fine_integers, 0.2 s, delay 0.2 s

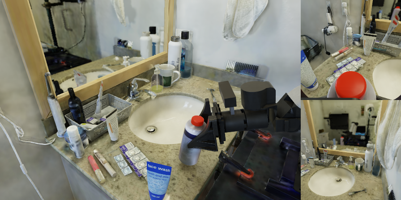R 301 158 109, 84 48 -26, 50 -87 0, 59. Camera 122 578 495, 53 -68 -50, -79 -61 -1
30097,15793,10875,-21952,-5781,-16805,5907

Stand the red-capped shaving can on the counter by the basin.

29905,16462,9703,-22189,-5692,-16725,1862
